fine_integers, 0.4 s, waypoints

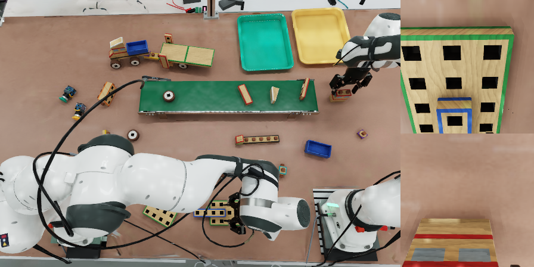R 480 -583 58, -27 -1 -96, 5 -100 0, 86. L -25 -57 73, -1 50 -86, -100 -1 0, 53. Camera -22 4 1024, 31 4 -95, 1 -100 -4
48001,-58288,5762,31034,715,-4316,8575,-2521,-5691,7252,-19383,19143,5212,5294

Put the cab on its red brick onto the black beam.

47962,-58382,4735,31105,811,-4113,8527,-2510,-5697,7240,-19364,19149,5211,5331
